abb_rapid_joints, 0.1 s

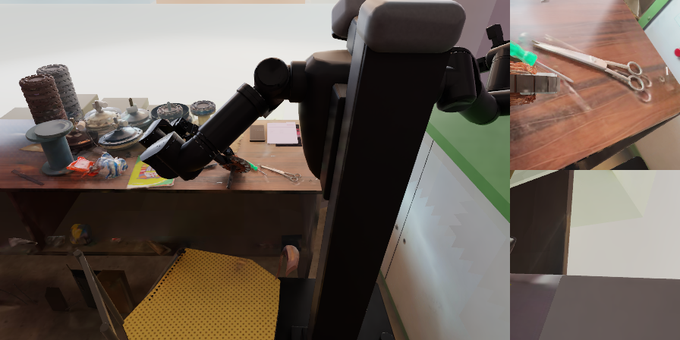R joints -47 -46 -12 -67 13 43 84, 593 -541 321, 70 42 -57, 50 -87 -3, 92. L joints 36 44 33 -90 2 -55 -76, 249 365 98, 25 -71 -65, -84 18 -52, 12. Camera -826 238 800, 82 3 -57, 4 -100 0
T_ROB_R: MoveAbsJ [-46.8,-45.5,-11.8,-67.0,12.9,43.4,84.1], vmax, fine, tool0;
T_ROB_R: g_MoveTo 92.4;
T_ROB_L: MoveAbsJ [35.8,43.9,32.8,-90.5,2.2,-54.7,-75.6], vmax, fine, tool0;
T_ROB_L: g_MoveTo 12.0;

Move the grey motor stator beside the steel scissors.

T_ROB_L: MoveAbsJ [37.3,44.1,34.4,-92.9,3.7,-53.1,-76.6], vmax, fine, tool0;
T_ROB_L: g_MoveTo 0.0;
